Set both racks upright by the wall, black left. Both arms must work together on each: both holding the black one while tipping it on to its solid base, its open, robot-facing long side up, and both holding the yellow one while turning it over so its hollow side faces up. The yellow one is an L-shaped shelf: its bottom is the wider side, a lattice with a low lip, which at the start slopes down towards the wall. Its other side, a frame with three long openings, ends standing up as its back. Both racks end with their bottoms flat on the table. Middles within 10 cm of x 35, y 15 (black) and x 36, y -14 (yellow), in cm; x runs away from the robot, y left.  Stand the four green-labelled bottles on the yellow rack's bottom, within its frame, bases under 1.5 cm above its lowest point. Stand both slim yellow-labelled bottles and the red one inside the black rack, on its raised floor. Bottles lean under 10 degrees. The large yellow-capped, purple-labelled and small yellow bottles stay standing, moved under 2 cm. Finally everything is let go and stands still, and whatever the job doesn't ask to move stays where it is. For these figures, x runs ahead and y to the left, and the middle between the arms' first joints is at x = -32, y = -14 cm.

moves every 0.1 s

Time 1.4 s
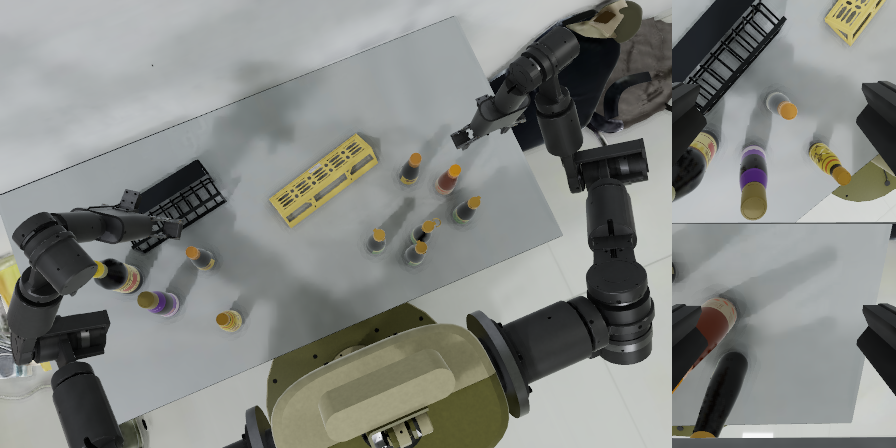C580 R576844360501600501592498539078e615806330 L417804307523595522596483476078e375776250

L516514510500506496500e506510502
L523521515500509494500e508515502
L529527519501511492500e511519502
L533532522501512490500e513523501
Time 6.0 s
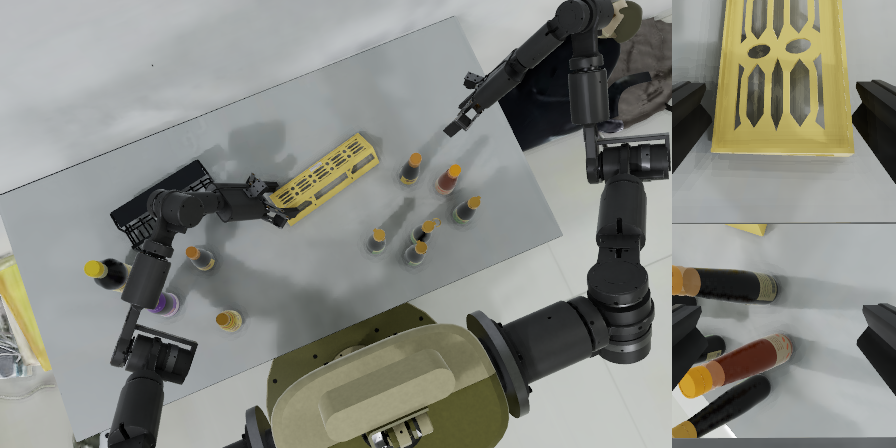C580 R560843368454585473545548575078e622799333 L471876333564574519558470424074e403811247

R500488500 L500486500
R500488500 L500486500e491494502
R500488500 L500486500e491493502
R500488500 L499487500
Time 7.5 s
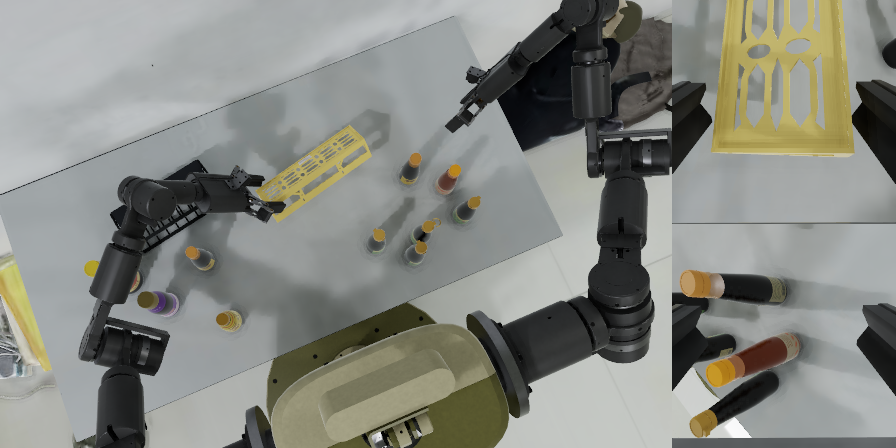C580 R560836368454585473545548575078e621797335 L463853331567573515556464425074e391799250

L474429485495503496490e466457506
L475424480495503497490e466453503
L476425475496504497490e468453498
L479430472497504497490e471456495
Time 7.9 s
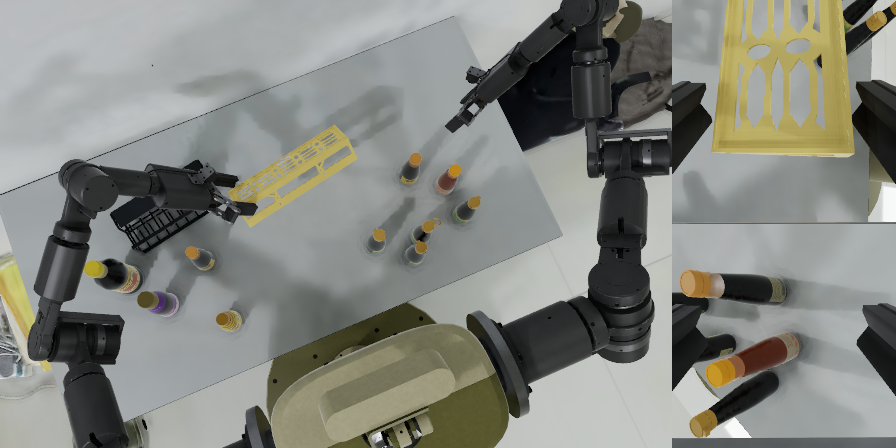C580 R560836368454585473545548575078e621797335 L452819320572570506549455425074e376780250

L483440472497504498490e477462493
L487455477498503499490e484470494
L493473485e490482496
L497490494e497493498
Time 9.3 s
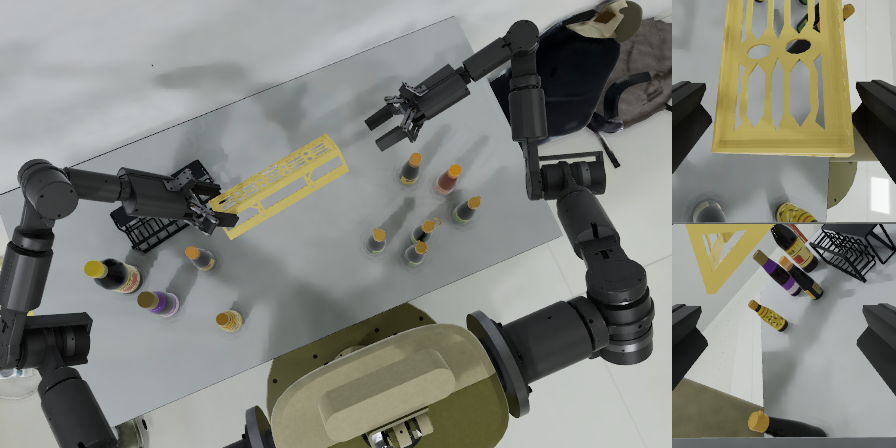C580 R509811348416519450476570567078e595810326 L449806314572569503547454425074e370770248

R458453484490500530500e464513480
R485481495495500512500e486505492
R497496499
hold
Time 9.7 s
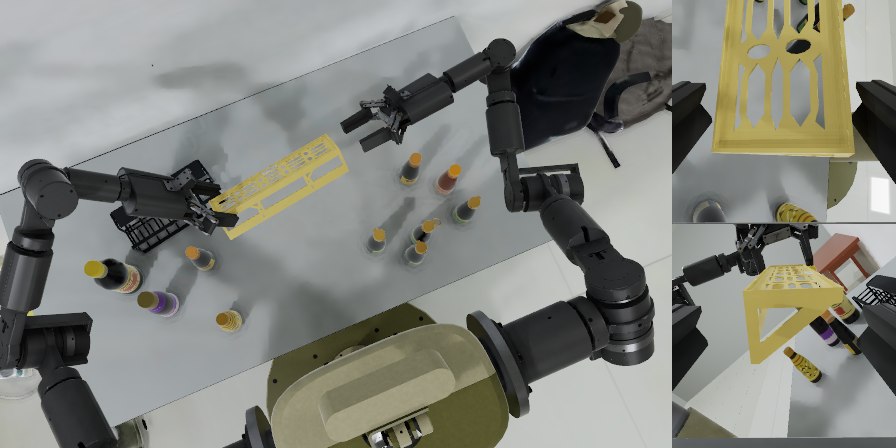C580 R502803345414500449463569562078e587813322 L449806314572569503547454425074e370770248

hold
hold
R494500500501500500500
R489501499
R488500498502499501500
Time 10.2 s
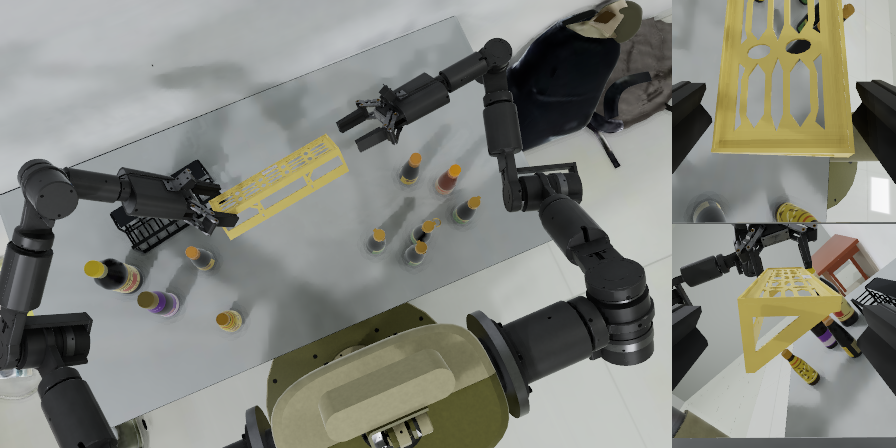C580 R499803345414500449463568563078e586813322 L449806314572569503547454425074e370770248

R490500498
R491500498
R495500499
R495500498
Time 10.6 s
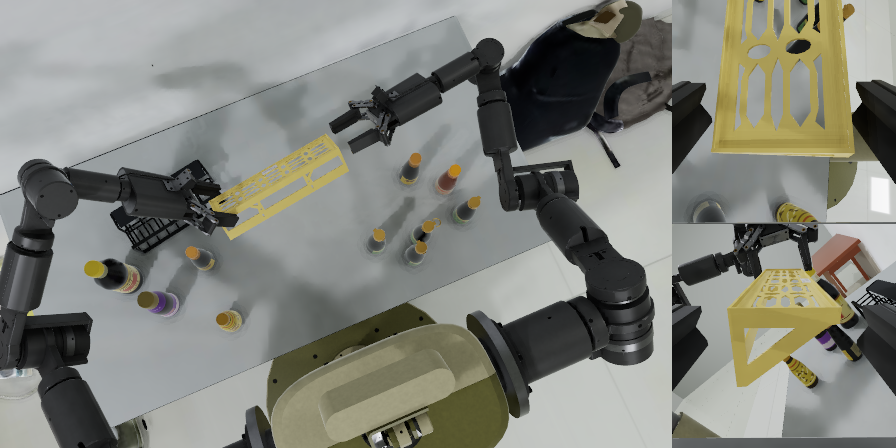C580 R496803345414500448462567563078e584812322 L449806314572569503547454425074e370770248

R494500497
R494500496
R495500496
R495500497
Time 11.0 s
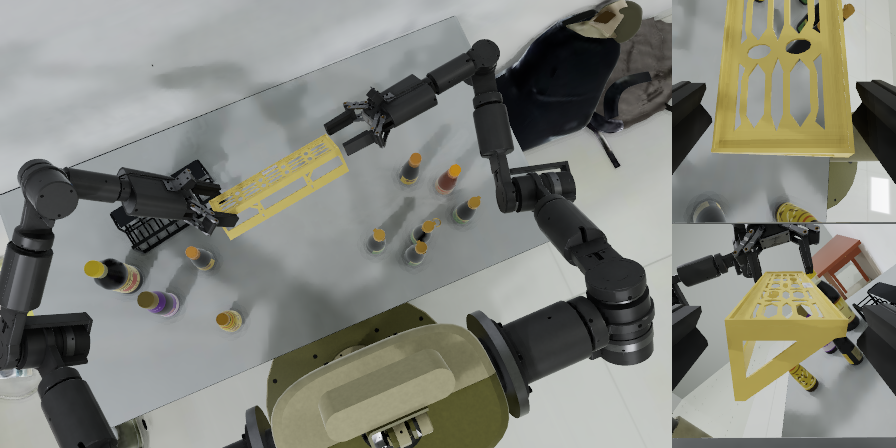C580 R494802343414500448462567564078e583812321 L449806314572569503547454425074e370770248

R495501497
R496500498
R496500498
R497500498
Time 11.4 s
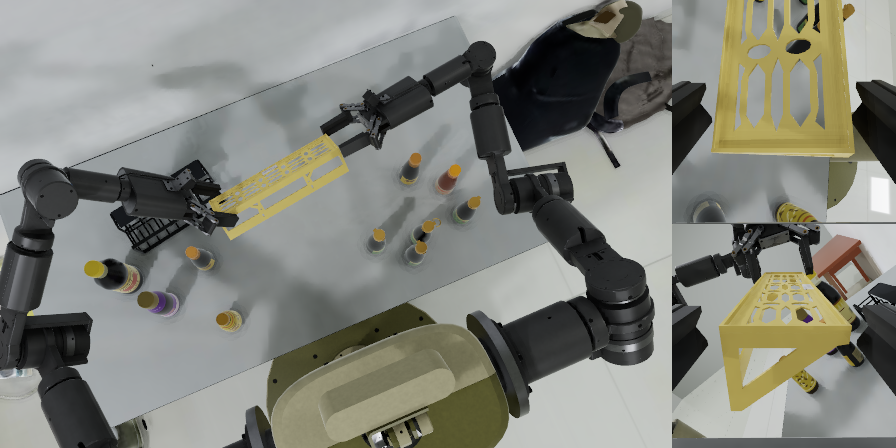C580 R492802343414500448462567564078e582812321 L449806314572569503547454425074e370770248

R497500498
R497500498
R497500498
R498500499
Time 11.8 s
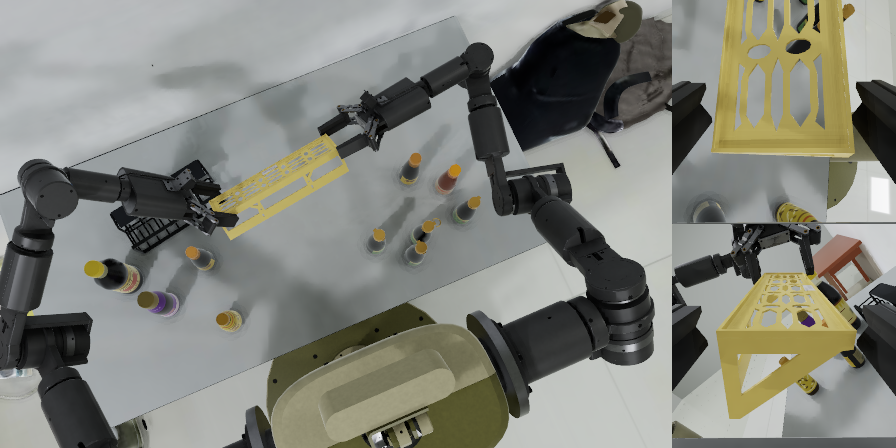C580 R491802342414500448462567564078e582813320 L449806314572569503547454425074e370770248

R498501499
R498501499
R498500498
R498500498
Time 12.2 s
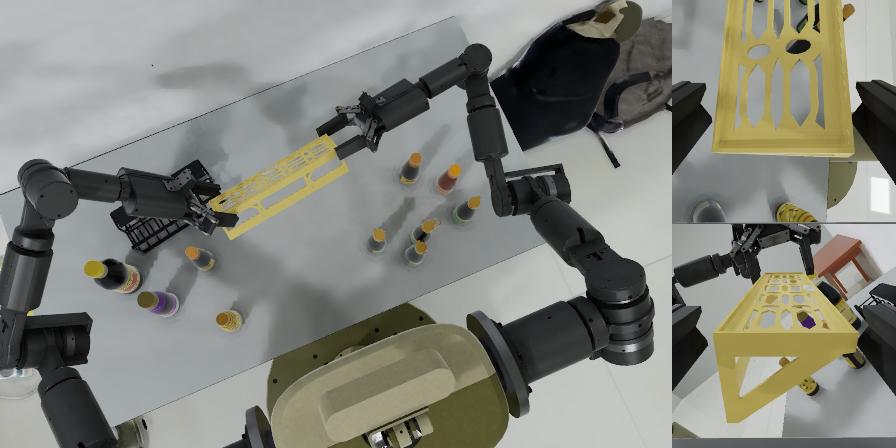C580 R490802341414500448462567564078e581813320 L449806314572569503547454425074e370770248

R498500499
R498500499
R498500499
R498500499
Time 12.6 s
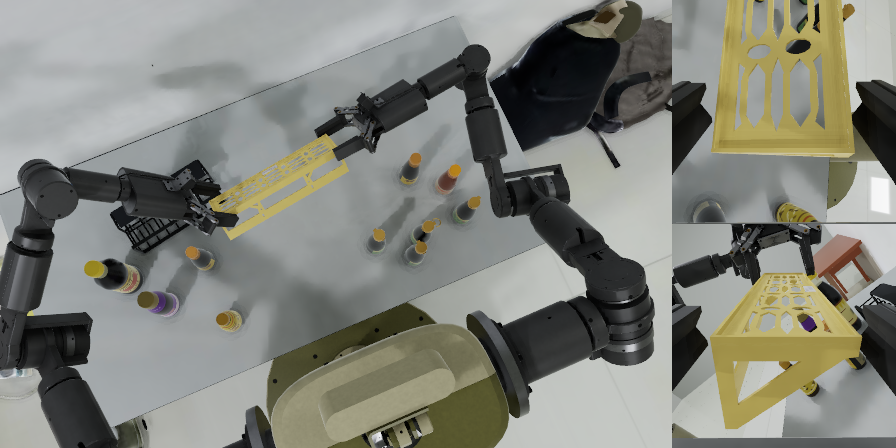C580 R489802341414500448462567564078e581813319 L449806314572569503547454425074e370770248

R498500499
R499500499501500501474
R500500500501500500474
R500500500500500500481
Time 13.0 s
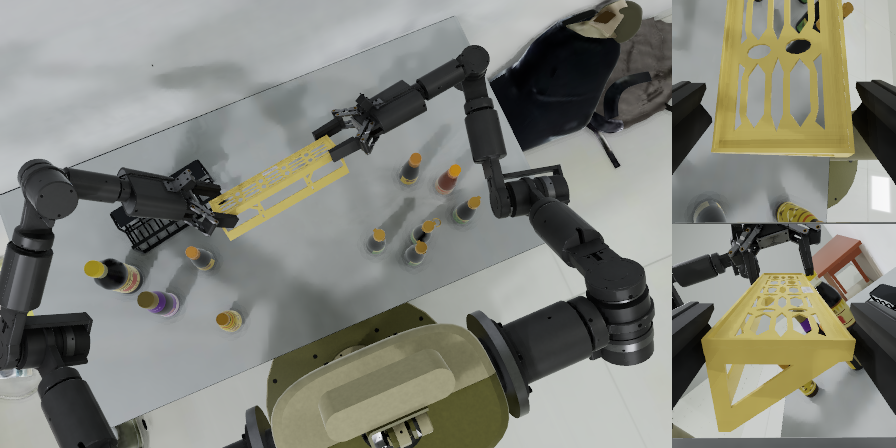C580 R489802341414500448462566564069e581813319 L449806314572569502546454424074e370770248

R500500500500500500484
R500500500500500500484
R500500500500500500484
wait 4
L500500500499501500514
L500500500499501500505
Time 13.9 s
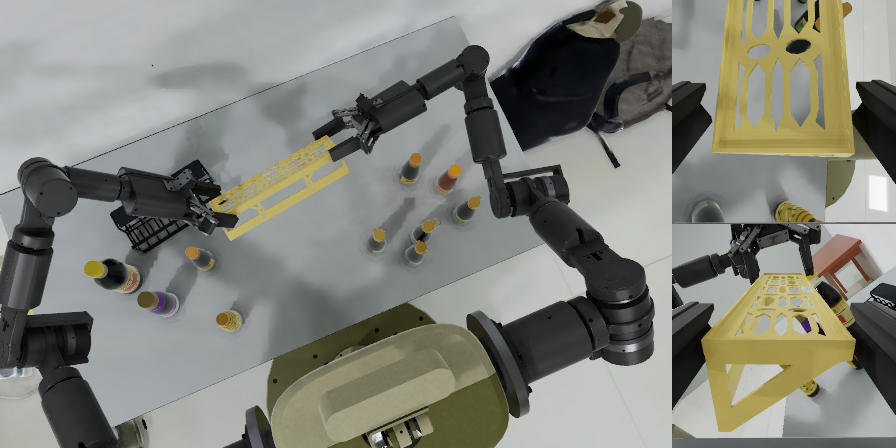C580 R489802341414500448462567564069e581813319 L449806314572569501546453425074e371770249

L501500500500500500505
hold
hold
hold
L500499500502496494500
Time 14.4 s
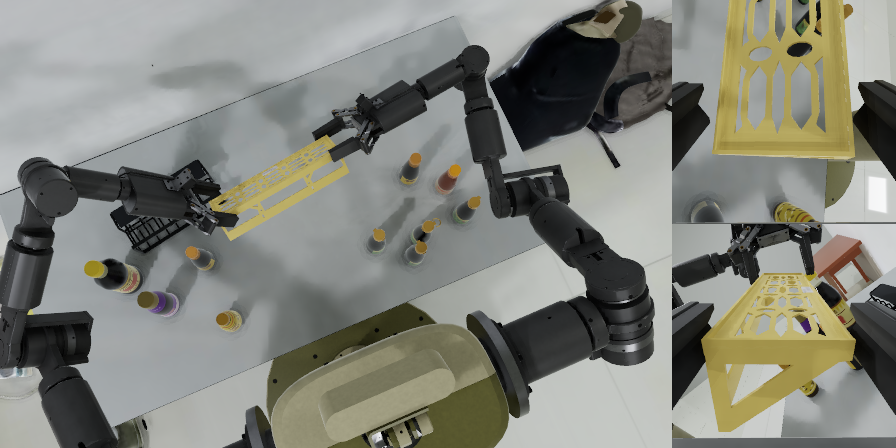C580 R489802341414500448462566564069e581813319 L449805314573568503547453425075e370772247

L500499500504492488500
L499501500503491486500
L499500500503491486500
L499500500503490486500
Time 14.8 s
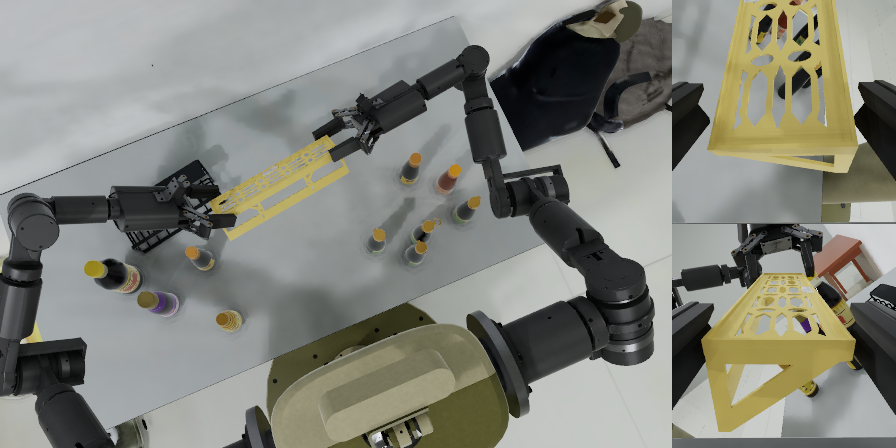C580 R489802341414500448462566564069e581813319 L449805314584552516546448428075e364784235

L499501500503490486500e496538467
L499501500503490485500e500538468
L500501500503490485500
L500500500503491486500
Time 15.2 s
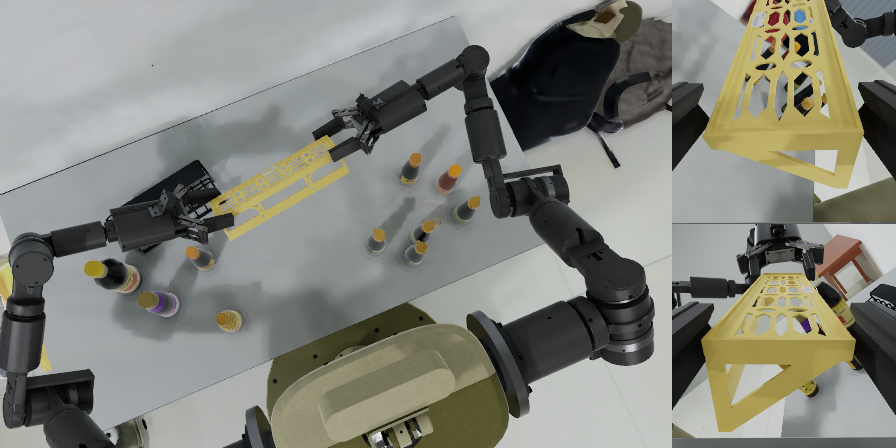C580 R489802341414500448462566564069e581813319 L449805315590531531544441433075e363799221

L500500500503491486500
L499500500503490486500
L499500500503490486500
L500500500503491486500
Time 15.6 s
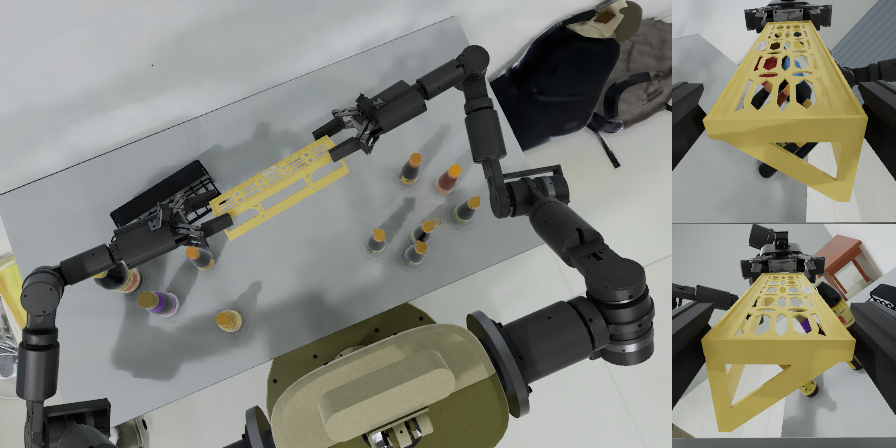C580 R489802341414500448462566564069e581813319 L448804315588511545541436435075e367812209

L500500500503491485500
L500500500501495491500
hold
L500500500500500500476
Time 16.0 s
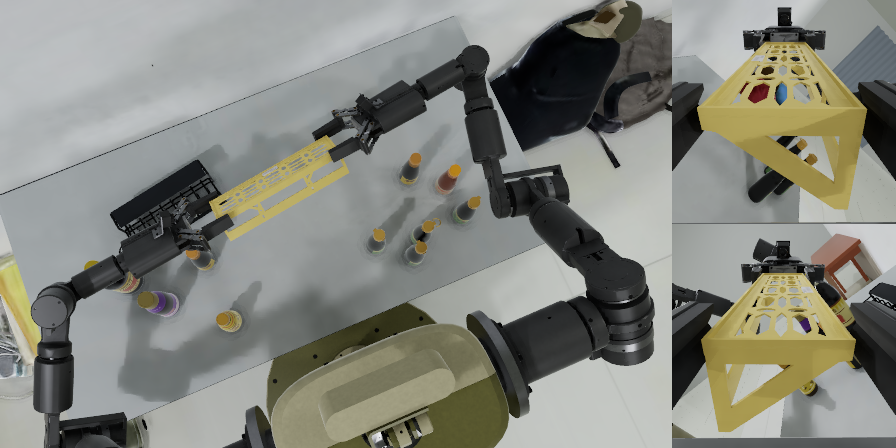C580 R489803341414501448462567564069e581813319 L448805315586502550538433437073e372818202

L500500499500500500476
L500500500500500500482
L500500500500500500483
L500500500500500500483
L500500500500500500483
R500500500481500488490 L500500500481500488490
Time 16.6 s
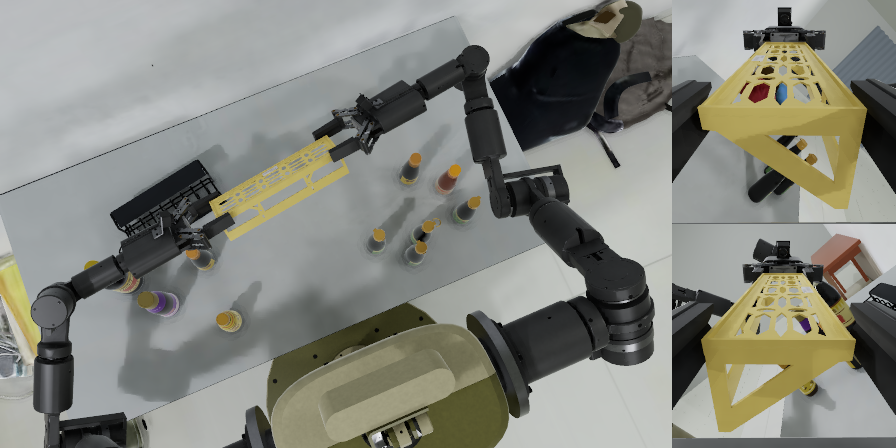C580 R489803341414501448465572560069e580813319 L448804315586501550535427441070e372818202

R500500500462500476490 L500500500462500476490
R500500500458500474490 L500499500458499474490
R500500499458500474490 L499500500458499474490
R500500499458500474490 L499500500459500474490
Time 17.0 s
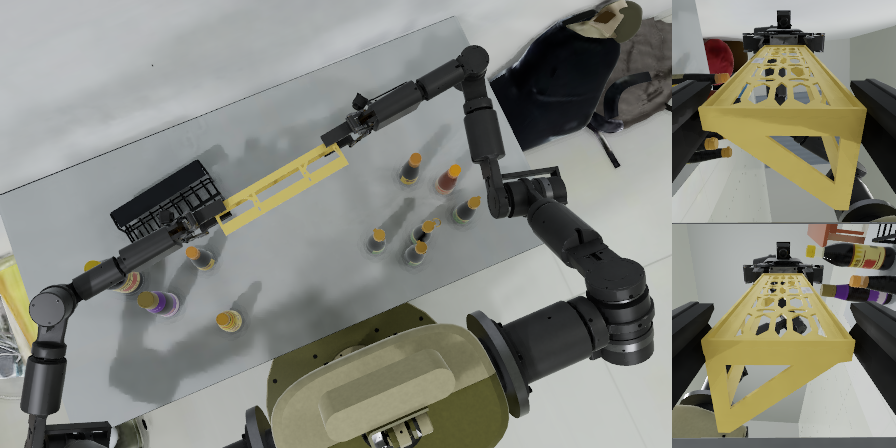C580 R489803341414501448501600501069e579813319 L449804314586499551499400501070e365812201

R500500500458500474490 L499500501458500474490
R500499500458500473490 L499500501458500474490e480476500
R499499499458500473490 L499501500458500474490
R499499499458500474490 L499501500458499474490
